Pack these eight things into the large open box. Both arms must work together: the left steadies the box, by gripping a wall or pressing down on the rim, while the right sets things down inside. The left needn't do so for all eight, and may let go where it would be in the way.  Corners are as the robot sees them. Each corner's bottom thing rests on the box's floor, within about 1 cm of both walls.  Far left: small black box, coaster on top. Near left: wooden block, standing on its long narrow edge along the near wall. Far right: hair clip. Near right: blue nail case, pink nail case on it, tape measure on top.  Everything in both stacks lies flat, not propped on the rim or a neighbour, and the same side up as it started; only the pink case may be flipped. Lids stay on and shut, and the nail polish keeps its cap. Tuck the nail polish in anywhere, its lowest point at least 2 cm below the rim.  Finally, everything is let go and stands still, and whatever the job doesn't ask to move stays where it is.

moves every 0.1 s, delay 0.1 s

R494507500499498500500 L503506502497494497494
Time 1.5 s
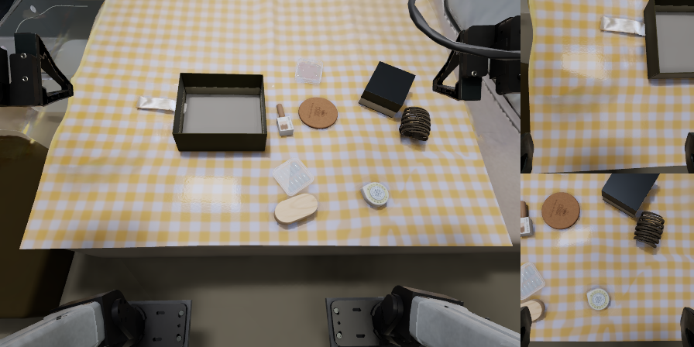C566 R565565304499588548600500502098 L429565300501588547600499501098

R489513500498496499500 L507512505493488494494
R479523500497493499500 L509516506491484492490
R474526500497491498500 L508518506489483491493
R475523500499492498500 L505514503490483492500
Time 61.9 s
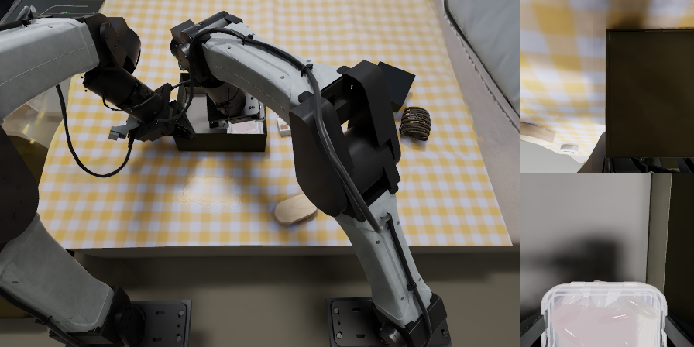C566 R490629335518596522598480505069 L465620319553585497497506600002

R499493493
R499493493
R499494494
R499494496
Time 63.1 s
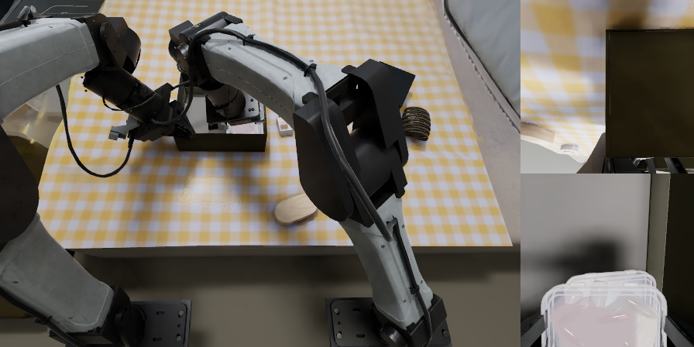C566 R489628333517596522598481505069 L465620319553585497497506600002

R499499502
R499499502
R499499502
R499499502
R500499502
R499499502
R499499502
R499499502
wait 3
R500500501500501500514
R500500501500501500508
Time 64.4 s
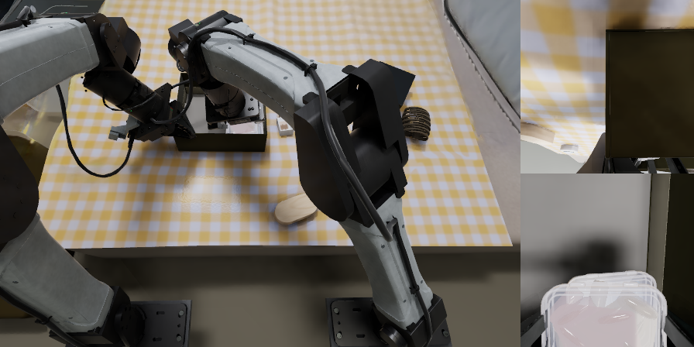C566 R489627334517596522598481505071 L465620319553585497497506600002

R501501500499500499505
R502504498
R502505498
R502505498
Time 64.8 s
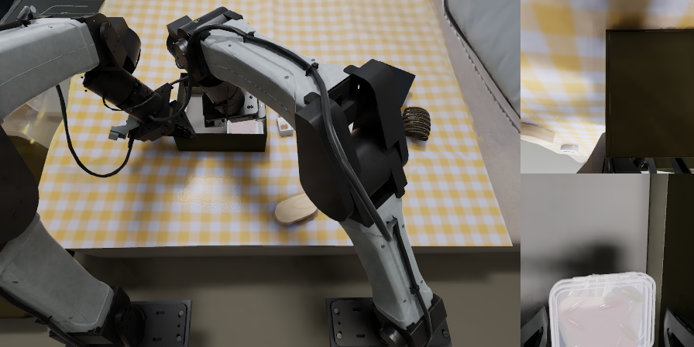C566 R489626334517596523598482505077 L465620319553585497497506600002

R501505499
R504505498499500499481
R506505497499500499481
R507505497499500499490
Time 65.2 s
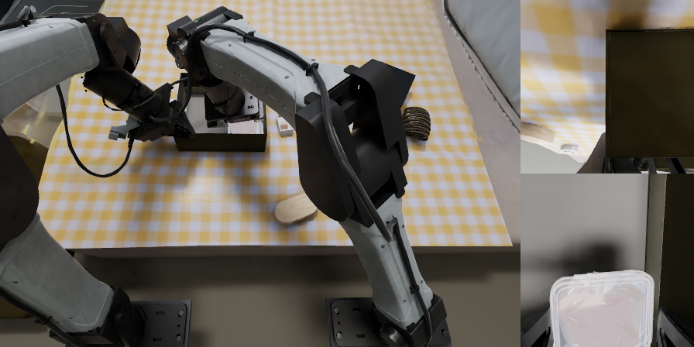C566 R489626334517596522598482505059 L465620319553585497497506600002

R506505496
R505503498
R503501499
R503500500
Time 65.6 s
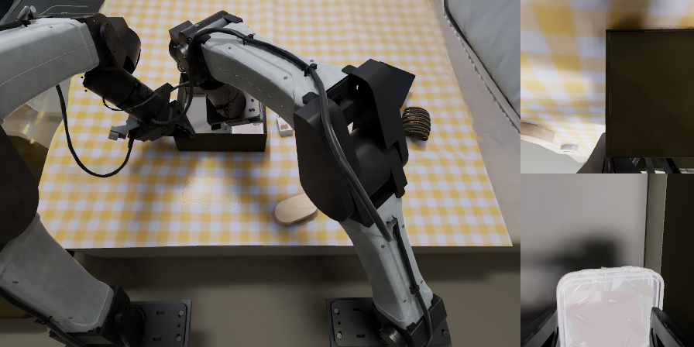C566 R490628332518596521598480505059 L465620319553585497497506600002

R502499501
R502499501
R502498501
R501496502
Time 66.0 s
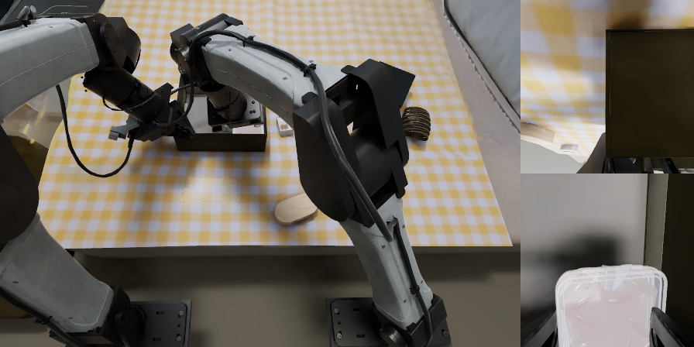C566 R491629332519596520598480505059 L465620319553585497497506600002

R500495503
R500496503
R500499502
hold
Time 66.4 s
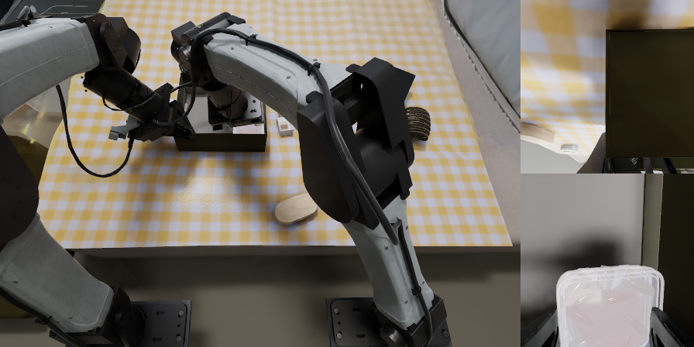C566 R491628332518596521598481505059 L465620319553585497497506600002

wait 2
R500489501501500501500
R501478502502500502500
R502458503504500503500
R502441503505500503500
R509435498505499503500
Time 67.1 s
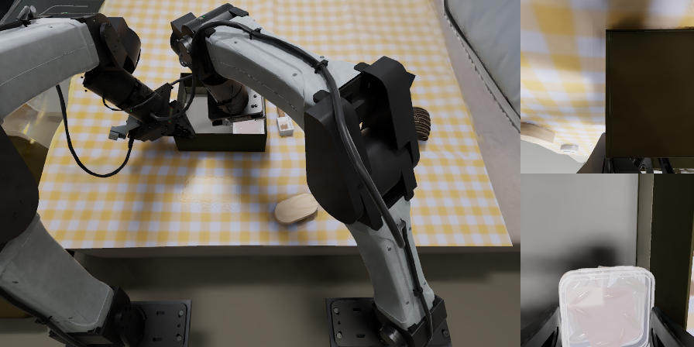C566 R490619334515596525599484504059 L465620319553585497497506600002

R518437491504498503500
R532465481499496500511
R538490476497494500511
R540513472494492499506
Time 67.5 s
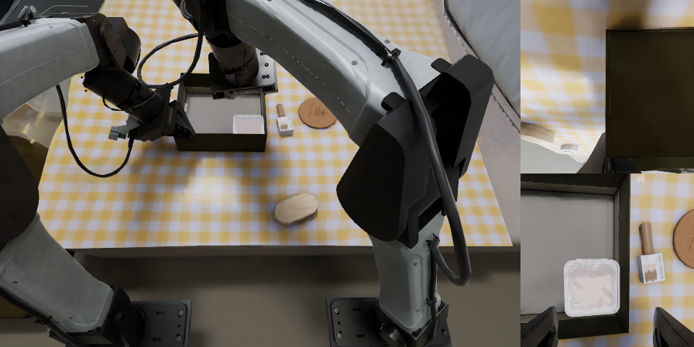C566 R499602330511595530599487505069 L465620319553585497497506600002

R521517485496493501500
R514515491498493503500
R515514491499492504500
R525516483498492504500
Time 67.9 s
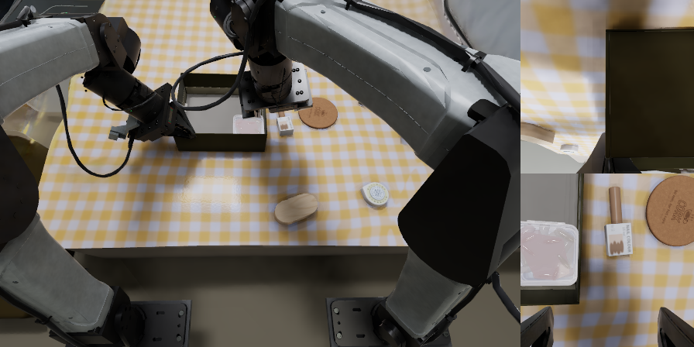C566 R509608324510596526598486512069 L465620319553585497497506600002

R517509490500494504500
R516508491501493505500
R517511490500491505500
R526517482498491504500
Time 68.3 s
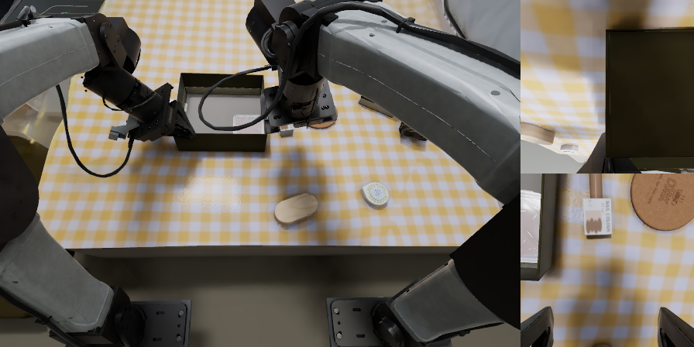C566 R518610318507597525598489517069 L465620319553585497497506600002

R517511489498493503500
R515510490499492504500
R517512489499490505500
R527517481497490504500
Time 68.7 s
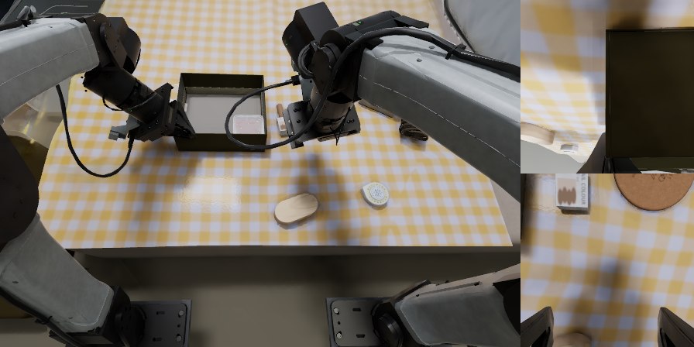C566 R527613313503597523597491522069 L465620319553585497497506600002

R517512487498492504500
R515511489499491504500
R517513487498490504500
R527516481497491503500
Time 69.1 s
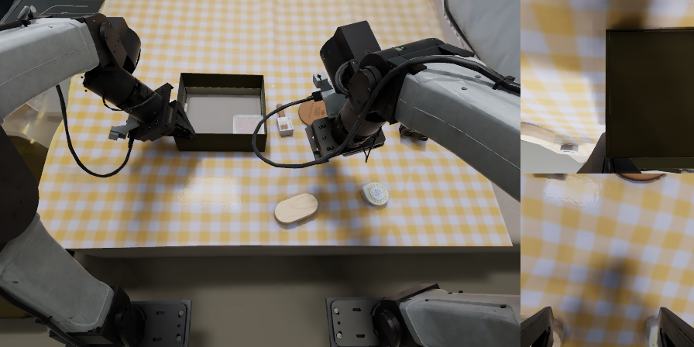C566 R537616308501598522596493527069 L465620319553585497497506600002

R517512487498492503500
R516511487498491503500
R519513486498490504500
R526516481497490504500
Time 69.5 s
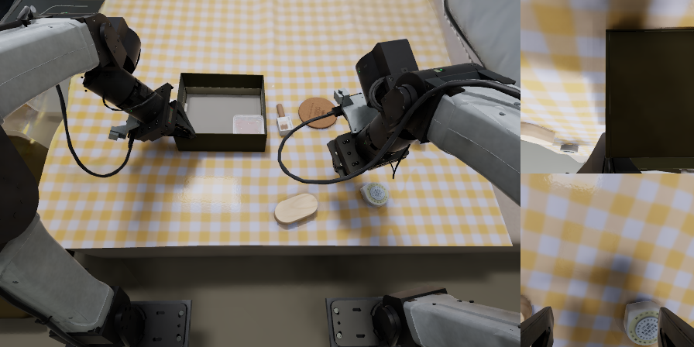C566 R546619303499598520595495532069 L465620319553585497497506600002

R517512486497491504500
R511510489498490504500
R508510490498491504500
R510511487497492504500
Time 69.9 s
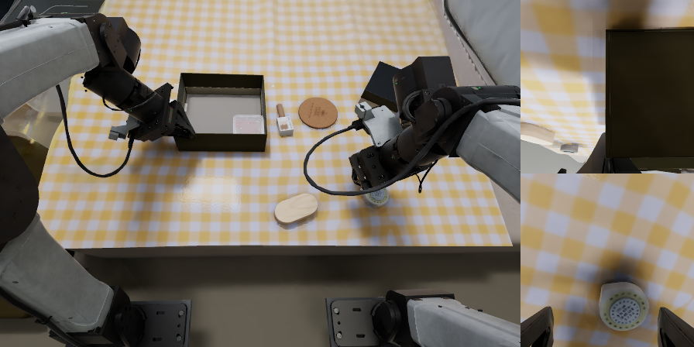C566 R554621298497598518593496537069 L465620319553585497497506600002

R508510489498493504500
R505509492498493504500
R503508493498494504500
R501507494498495503500
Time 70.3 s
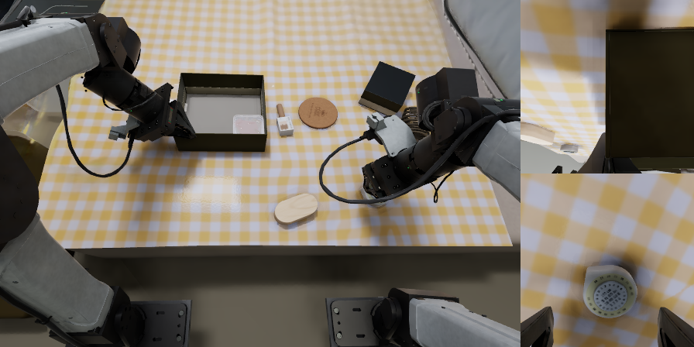C566 R559623295496599517592497540069 L465620319553585497497506600002

R501507494498495503500
R501507493498496504500
R501507493498496504500
R499507494498497504500
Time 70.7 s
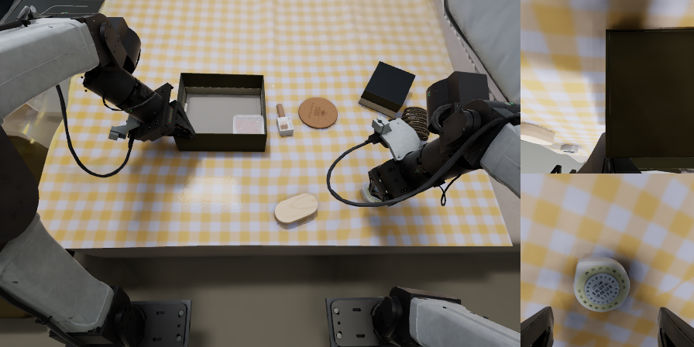C566 R561624294495599516591497542069 L465620319553585497497506600002

R496506495498497504500
R495506497498497504500
R494505497498498504500
R494505497498499504500
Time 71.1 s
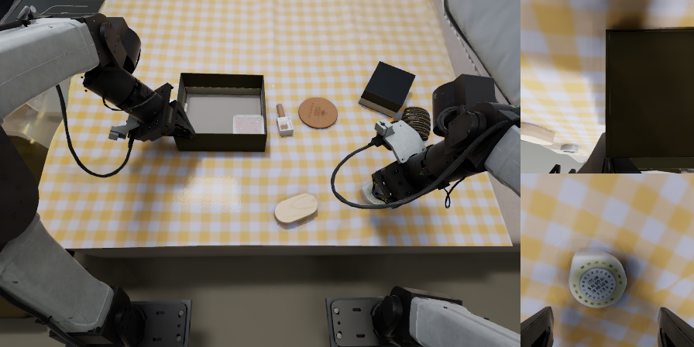C566 R562624293495599516590498544069 L465620319553585497497506600002

R494505497498499504500
R494505497498499504500
R495505497498499503500
R496504498
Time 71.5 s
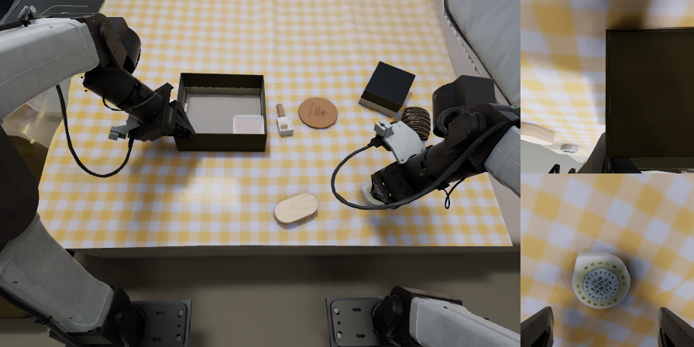C566 R561624293493598516589500545069 L465620319553585497497506600002

R498504499
R499503500
R499503499
R499503499
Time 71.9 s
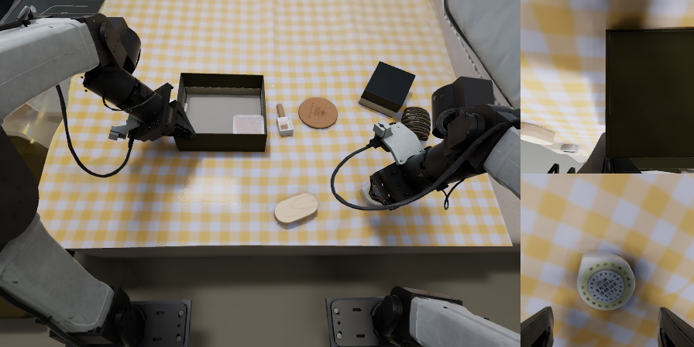C566 R560625293491598515589501545069 L465620319553585497497506600002

hold
hold
hold
hold
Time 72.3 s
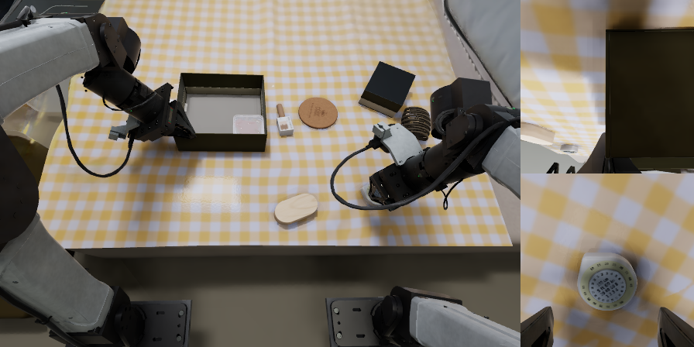C566 R560625293491599514589501545069 L465620319553585497497506600002

hold
R500509502500500501500
R500517503500499503500
R500516503501499503500
R499514505502499502500
R500512507504499501500
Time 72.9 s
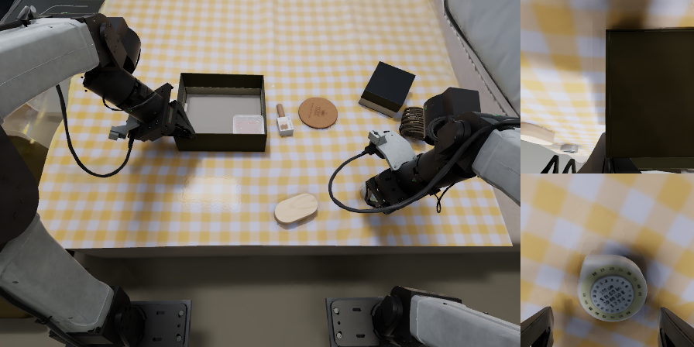C566 R560630292489599512589504545069 L465620319553585497497506600002

R500513507503499501500
R500512506
R500508507
R500506506
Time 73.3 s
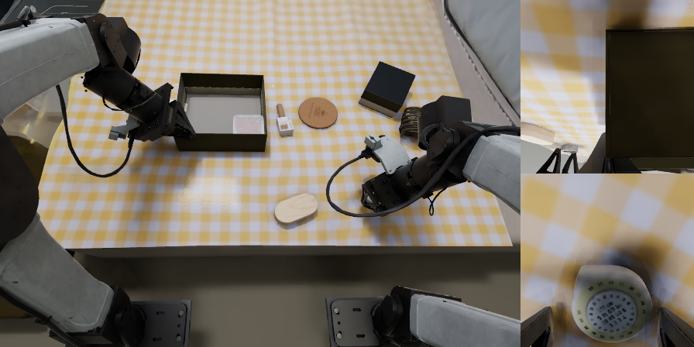C566 R560635293489599513589504546069 L465620319553585497497506600002

R500506505
R499508504
R499508504
R499506504
